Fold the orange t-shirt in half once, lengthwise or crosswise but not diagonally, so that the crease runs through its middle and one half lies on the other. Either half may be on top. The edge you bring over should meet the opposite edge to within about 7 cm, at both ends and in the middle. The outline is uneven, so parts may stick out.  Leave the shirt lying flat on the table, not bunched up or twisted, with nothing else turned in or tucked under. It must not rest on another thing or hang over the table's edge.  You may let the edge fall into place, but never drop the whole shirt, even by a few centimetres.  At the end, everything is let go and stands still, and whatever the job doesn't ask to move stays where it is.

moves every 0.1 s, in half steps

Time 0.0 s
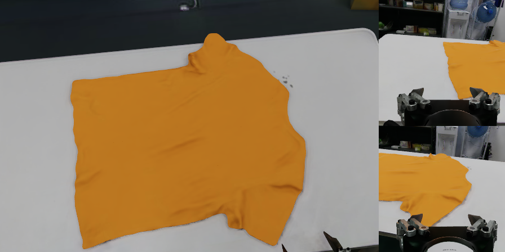C562 R560751318479551583596494527090e596687172 L433748303498544590599489508090e424688150

R505500525500502500495 L501500522500500500495
R510500550500502500495 L502500545498498502495
R511498568500502502487 L504500563498498502487
R513502572500502502489 L507500569500498502489
R510502576500504502493 L503500571500498502493
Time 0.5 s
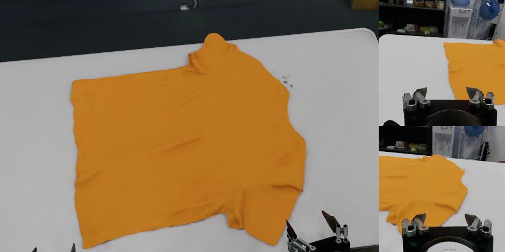C562 R562751332481552583597495525077e597695182 L433749315496546589599491509077e425698159

R511504574500504502487 L505504571498498502487
R512504576500504500489 L503504571498498504489
R515506574500504500492 L507506571500498502492
R508502545e513514544 L505502543
R508506545500502502487e516510546 L503508543498498502487e484520548
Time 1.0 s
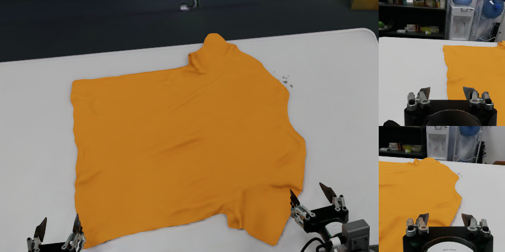C562 R565752347483552584597497522064e597703197 L434750329493547588599493511064e426709174

R510514560498502502487 L501516555496498503487e480524564
R515510574500504500491 L505512571498500504491
R513514572500504502490 L505518567498498504490
R511520570498504502492 L505522567498498504492
R510520566498504502494e502512567 L506524561496498503495e489516573
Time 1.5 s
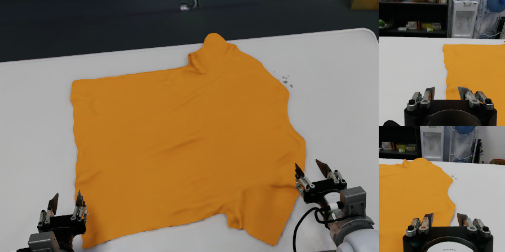C562 R568756364485553584598498519047e596708212 L435755345490550586599497513047e426715190

R505512543e508502545 L503514541e477506554
R510514534500504500500 L504514533
R508518533 L502520531498500502500
R506514533 L502520531
R505512527500502502500 L503516525498498502500e485500534
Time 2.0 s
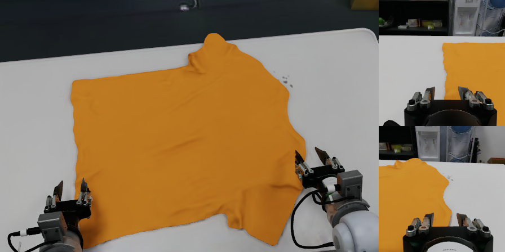C562 R570759373486553584599498517046e596710221 L436759353489551585599498514046e424717200

R501510520e509496523 L502514518e480498530
R500508516e513494522 L502508516
R504508515 L500508514498500502500
R504508513498502500500 L500510514
R504508513 L502508514e487498521
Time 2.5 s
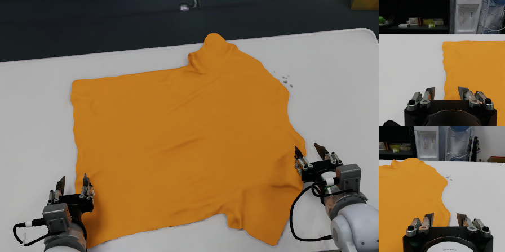C562 R570761377487553584599499516046e597709225 L436761357488552584599499514046e421717206

R502506514 L500510512e483496520
R501504508 L499504508
Re509494505
Re510494503
hold
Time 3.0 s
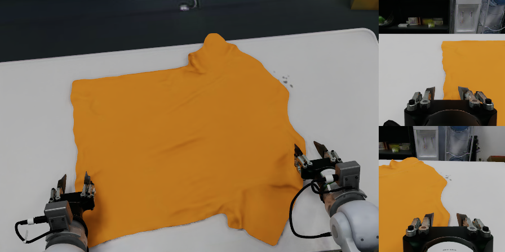C562 R570762378487553583599500516046e598709227 L436762358488552584599500514046e420716208

hold
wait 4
R502516516 L498516512500498502500
R506528529 L497528524
R503524521 L500524518
R501520508 L501518508
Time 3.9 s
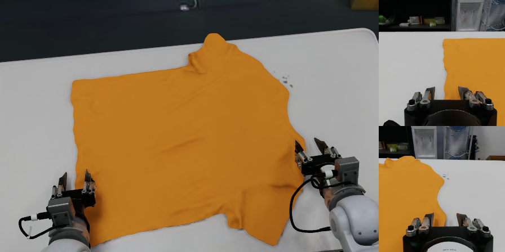C562 R572766382487553584599499515046e597709231 L435766361487552584599500516046e421717211

R498520504 L503518504e489496511
R496516501500500500460 L504514502500500500460e489496509
R496508499500500500460 L500506500500502500460
R499508496498500500466 L500506498498500500466
R501508496498500500485 L498506498498500500486
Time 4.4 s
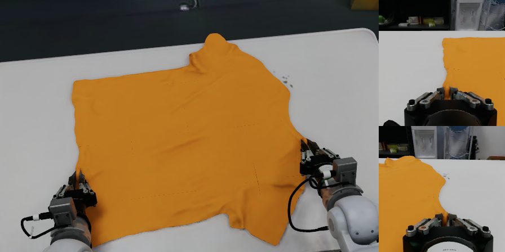C562 R571767383487552584599499515012e596710232 L436767362487552584599500515011e419716212

R501506496498500500489 L498504498500500500490
R501506496498500500489 L498502498500500500490
R499506496498500500489 L498502498498500500491
R506480487 L496478487
R511456477e531482478 L491452477
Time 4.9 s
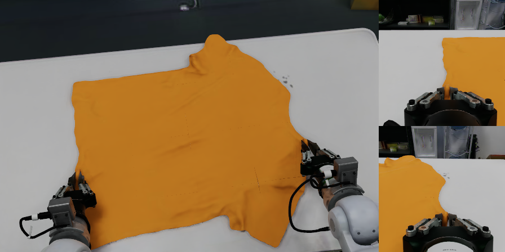C562 R571765382487553583599500515012e597710231 L436765360488553584599500514011e419716212

R510464485e526484483 L492460485
R507488495 L490482497
R504502497 L486498498
R506502497 L486498498
R506502497 L488498500
R506500499 L488498500
R506500499 L488498500
R506500499 L488498500
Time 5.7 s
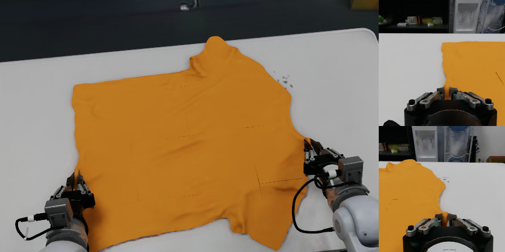C562 R571761381487553584599500516012e600708229 L436762359489553584599499514010e417715210

R506500499 L488498500
R506502499 L488498500
R506502499 L490498501
R506500501 L492498501
R506500501 L492498501
R506500501 L492498499
R506500501 L492498499
R506500501 L492498501
R506500501 L492498501
R506500501 L492498501
R506500501 L492498501
R506500501 L492498501
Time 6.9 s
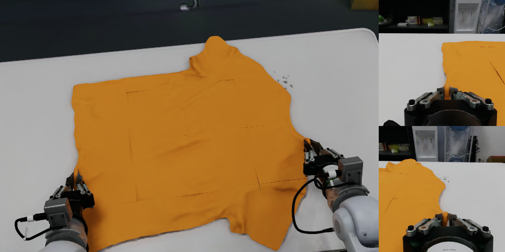C562 R571762380487553584599500516012e600708228 L436762359488553584599499514010e417715209

R508470485502500500490 L494470487504498502491
R510440469504500501490 L493440475
R513420449510502499490 L497416457510502503491
R513412433516504500490 L497406447518502502491e458472438
R514414421516504500490 L496412437518502504491e455466430
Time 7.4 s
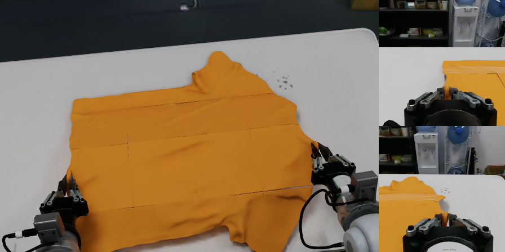C562 R572745369486546588599500515012e604704215 L436745350489546588599499513010e412711199

R516414419516506500490e530456405 L500414434516502504491
R516414421516506500490e526450407 L500412434518502502491
R514414421516504500490 L500412436518502502491
R516408425518504502490 L500408439516502504491
R517406432518506502490 L501404444518502502491
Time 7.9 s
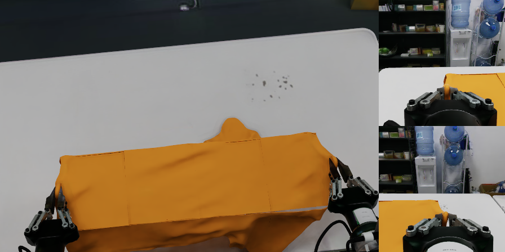C562 R574722349488532594599501512012e608693192 L437723334490531594599500510010e404702183

R516400440518504500490 L501396448520502503491
R515396445520504501490 L500398450520500503491
R513404461518504500490 L500404466518500502491
R511418475516502500490 L499420476514500502491
R509436493512502500490 L497434492512498502491
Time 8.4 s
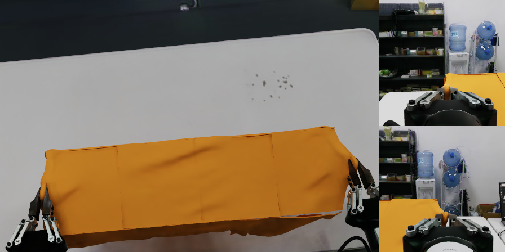C562 R574699339489517598599500512011e606685178 L438700325491517598600500509010e399694174

R510454503508502499490 L498450504510498501491
R507474523506502501490 L495472522
R505488539 L491486537
R506504549 L492500549
R505508553498504500490 L491506553
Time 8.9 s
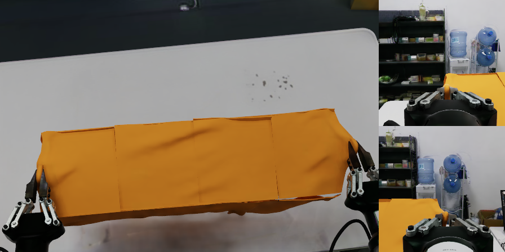C562 R574695346488515598599500512011e607689185 L437695333490513599600501510010e400698180

R506512563 L492510561498500498491
R503512573 L491512571
R502514577498502500490 L490510575498498500491e521540569
R505510553 L493510552
R508512551 L493510552
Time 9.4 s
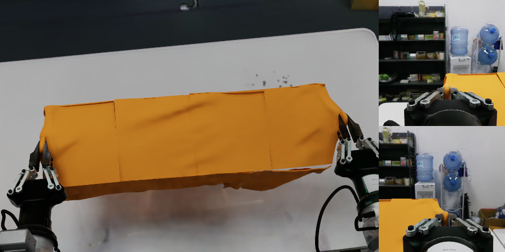C562 R572698362488516598599500512011e609697202 L435698348490515598600500510010e404706194

R506520563496504499490 L492518563498500500491
R502520575 L491520573496500499491
R505510553 L494512550
R506520549496502498490 L494518548496500499491
R504530561494502497490 L495530558494500499491
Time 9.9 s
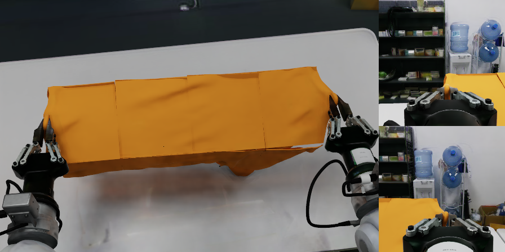C562 R571703376489520597599500511011e608701216 L434702362491518598600500509010e406710207

R503532571494502499490 L491534567494498499491
R506522547 L494524546e494498546
R505532541494502497490 L495532540494500501491e491494541
R502548547490502497490 L492546545490500501491
R501556553490502499490 L489556553488500498491
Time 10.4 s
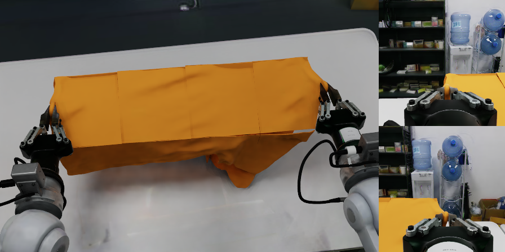C562 R570712388489526596599500511011e606704229 L433712374491525596600500509010e407710218

R503536537494502499490 L493538535494500499491
R504542531492502499490e502496534 L492542529492498501491
R506556533490502499490e501494538 L494558531490498501491
R505566537488502496490 L495566536488500498491e499494538
R505546525490500497490 L495546524490500499491e490490529
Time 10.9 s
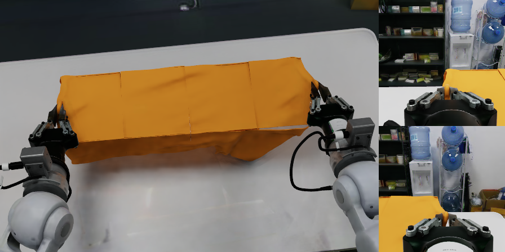C562 R569723396490533594599500511011e604704239 L432724382492533594600499509010e409710227

R504546533490500499490 L490538533492500501491
R506552547490502499490 L490546547492498501491
R505564553488502496490 L487558555490498501491
R508550533490502497490 L489542535492500501491
R507546537490502497490 L489536539494498501491
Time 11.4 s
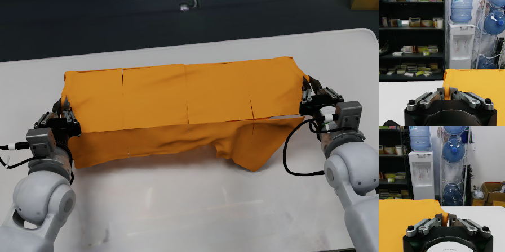C562 R567733406489539592599500511012e599704250 L432733392492538592600499509010e411709237

R505546553490502497490e484488558 L489538553492498501491
R504544565490502499490e481484570 L486542565492500501491e509478568
R504530545 L486526545e500480548
R501534538494500499490 L489532539494498501491
R505550543490502497490 L492550543490498501491
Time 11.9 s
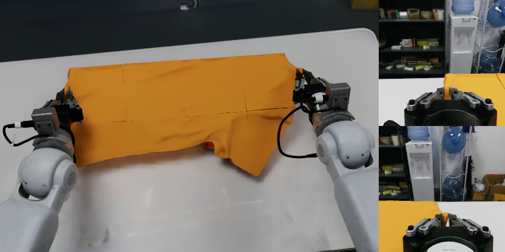C562 R567742418490545589599500511012e594702262 L430743404492544589600499510010e414706248

R504558551488502496490 L492558549488500500491
R502538534492500499490 L490538533492500501491
R503538523494500499490 L493540521494500501491
R504548517494500497490 L498548518494500501491
R502552514494502497490 L496552514492500501491
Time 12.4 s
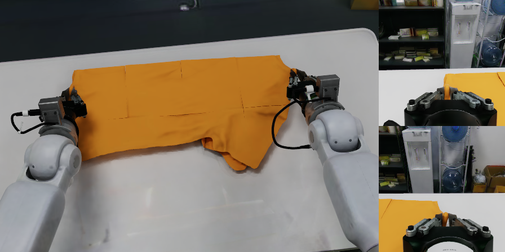C562 R566754425491551586599500511012e588700272 L429754411492550586600500510010e419703258

R500542512494502499490 L496540512
R501534510 L497532510496500501491
R501522508496500499490 L499526506e500486518
R501520504 L501518506e496488516
R498514504 L499516504
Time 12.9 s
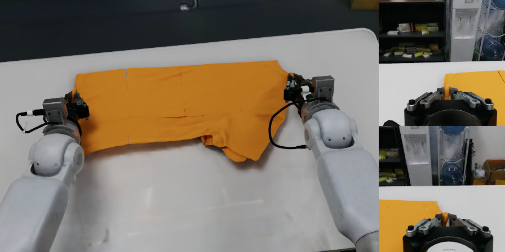C562 R566761427492553584600500510011e584699276 L429761413491552585600500510010e421700262

R498516502 L500518502
R500518502 L502516502
R500518502 L502516502
R500518500 L502516502
R500514500 L502512500
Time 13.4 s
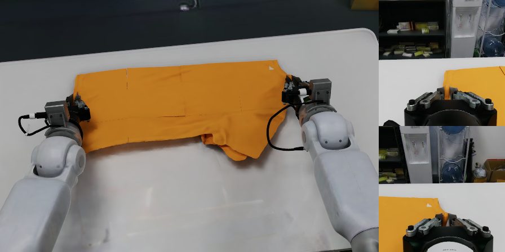C562 R566764428491553584600500510011e582699277 L429764414491552585600500510010e422700263

R502508498 L502506500
R502504498
R502504498
R502504498
R502504498
R502504498
R502504498
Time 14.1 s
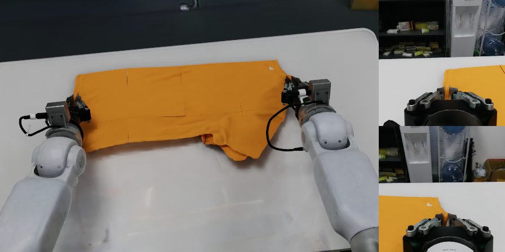C562 R566764428491553584600500510011e582699277 L429765414491552585600501510010e422700263

hold
hold
R500498500500498500535 L500496500500500500536
R500494500500498500535 L500492500500500500536
R502482498500500500528 L500482498500500498529
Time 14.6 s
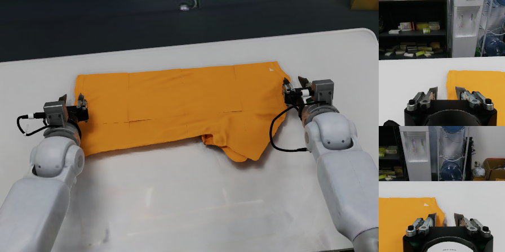C562 R568765427492554584599499510040e583698277 L427764414490552585599501510040e421700263

R492472499502500500510 L508474497500500498510
R495432491 L506440485
R500400484 L507410475
R507376475 L504388466
R505376464504498502500 L508388457e441494458
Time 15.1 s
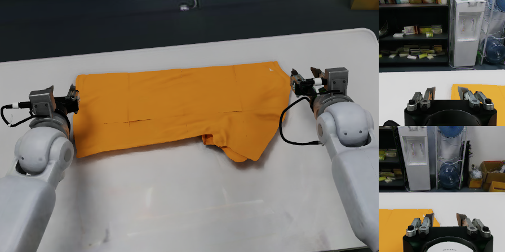C562 R571746422493555583600498509045e592699270 L425745408489553584599501512045e414700257

R497426475 L510434471e461494475
R486466496506498503500 L515476490
R484496498 L519506494
R488496500 L515506496
R488494502 L514504498
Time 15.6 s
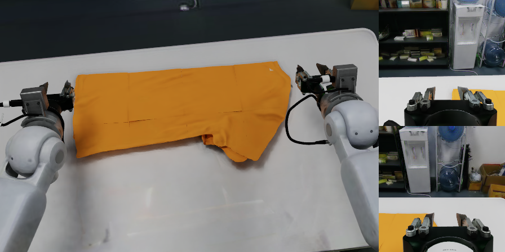C562 R572740420493554584600498510045e595699267 L425739406490552585599501511045e409700254

R488494502 L514504498
R488494502 L514504498
R488494502 L512504498
R488494502 L512504498
R492494501 L510504497
R496494501 L510504497
R498496500 L510504497
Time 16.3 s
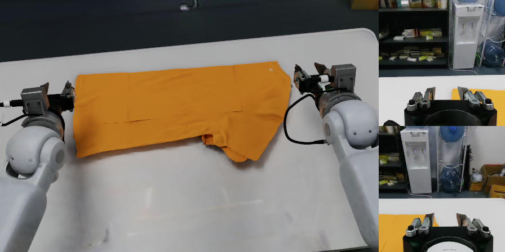C562 R571740420492553584599499510045e595699267 L425739406490552585599501511045e409700254

L510504497
L510502497
L508502499
L504500499
hold
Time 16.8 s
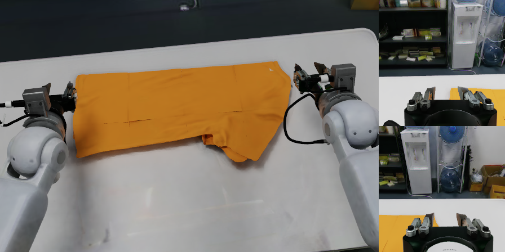C562 R570739420492553584599499510045e595699267 L426739405491552585599501511045e409700254

hold
hold
hold
hold
hold
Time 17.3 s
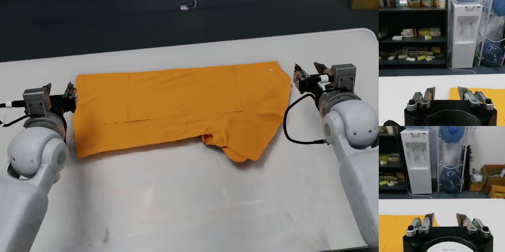C562 R570740420492553584599499510045e595699267 L426739405491552585599501510045e409700254

hold
hold
hold
hold
hold
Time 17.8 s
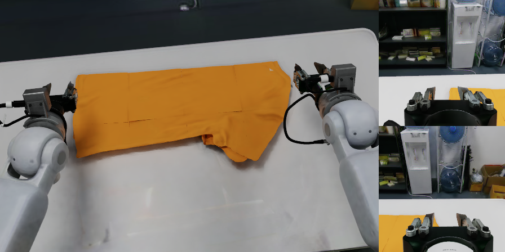C562 R570740420492553584599499510045e595699267 L426739405491552585599501510045e409700254

hold
hold
hold
hold
hold
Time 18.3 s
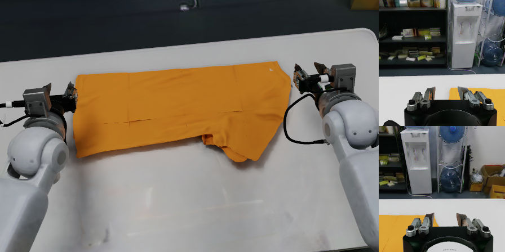C562 R570740420492553584599499510045e595699267 L426739405491552585599501510045e409700254

done
